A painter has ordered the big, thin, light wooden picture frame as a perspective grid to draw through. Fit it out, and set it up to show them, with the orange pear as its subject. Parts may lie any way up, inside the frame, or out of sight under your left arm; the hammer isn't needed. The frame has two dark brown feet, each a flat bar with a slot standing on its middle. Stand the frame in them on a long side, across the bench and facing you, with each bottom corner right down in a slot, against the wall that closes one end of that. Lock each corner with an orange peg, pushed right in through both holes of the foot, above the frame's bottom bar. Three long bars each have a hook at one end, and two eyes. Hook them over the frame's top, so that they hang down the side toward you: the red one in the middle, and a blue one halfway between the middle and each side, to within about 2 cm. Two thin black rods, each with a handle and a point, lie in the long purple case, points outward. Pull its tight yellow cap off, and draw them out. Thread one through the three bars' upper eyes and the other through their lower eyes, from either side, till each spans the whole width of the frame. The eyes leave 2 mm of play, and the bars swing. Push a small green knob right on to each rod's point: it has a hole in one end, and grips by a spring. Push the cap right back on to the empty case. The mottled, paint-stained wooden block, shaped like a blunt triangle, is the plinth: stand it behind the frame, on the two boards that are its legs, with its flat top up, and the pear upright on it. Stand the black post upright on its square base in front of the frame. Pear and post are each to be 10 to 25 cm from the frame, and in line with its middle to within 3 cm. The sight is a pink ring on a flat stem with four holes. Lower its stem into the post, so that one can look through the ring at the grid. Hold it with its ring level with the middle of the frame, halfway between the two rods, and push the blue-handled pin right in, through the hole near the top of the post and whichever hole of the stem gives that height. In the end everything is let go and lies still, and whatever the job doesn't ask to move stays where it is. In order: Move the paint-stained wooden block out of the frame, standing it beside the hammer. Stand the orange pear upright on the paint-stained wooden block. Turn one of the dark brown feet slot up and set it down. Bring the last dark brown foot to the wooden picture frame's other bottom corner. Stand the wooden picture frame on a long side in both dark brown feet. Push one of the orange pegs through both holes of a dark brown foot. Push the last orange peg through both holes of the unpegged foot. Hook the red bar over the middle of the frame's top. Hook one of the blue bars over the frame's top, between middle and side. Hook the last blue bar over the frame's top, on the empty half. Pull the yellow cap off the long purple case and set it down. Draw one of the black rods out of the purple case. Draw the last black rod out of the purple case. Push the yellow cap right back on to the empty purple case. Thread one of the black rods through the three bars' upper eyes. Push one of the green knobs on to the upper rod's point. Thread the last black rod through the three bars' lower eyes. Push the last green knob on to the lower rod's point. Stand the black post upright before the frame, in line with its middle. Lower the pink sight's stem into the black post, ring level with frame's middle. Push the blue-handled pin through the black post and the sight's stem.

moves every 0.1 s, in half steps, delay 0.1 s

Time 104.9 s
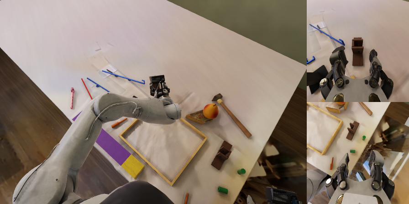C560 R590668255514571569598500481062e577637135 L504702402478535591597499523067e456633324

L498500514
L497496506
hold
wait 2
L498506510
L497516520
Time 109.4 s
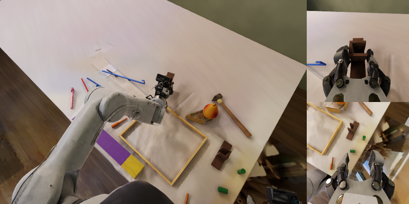C560 R590668255514571569598500481062e577637135 L519694402542518589590506456048e455616321

L399448453489534510490
L387452460488518506490e388406493
L392452466486508503490e391422485
L408460471486502498490
L420460476489500497490
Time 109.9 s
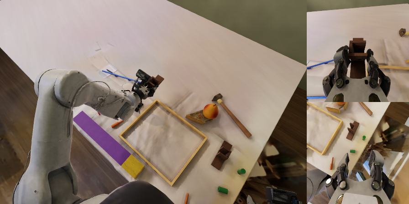C560 R590668255514571569598500481062e577637135 L495684391556530577580505440048e434595320

L435470480492498497490
L445476486493498499490
L464482487
L471484492497498499490
L487492496e478494493
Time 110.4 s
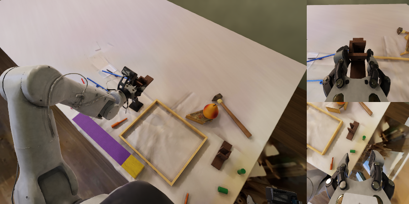C560 R590668255514571569598500481062e577637135 L483679387556533576580501440048e424586315

L496496500e486500498
hold
hold
hold
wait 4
R481498507500494500460
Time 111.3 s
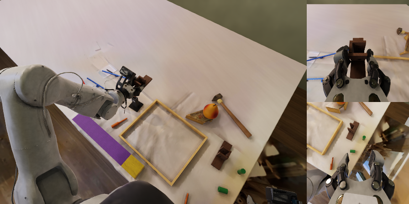C560 R590668255514571569598500481062e577637135 L482678387556534576580500441048e422586314

R462496513497488499460
R428494526495478498467
R406490536494470497486
R384486542492462497495
R376486547491458496500
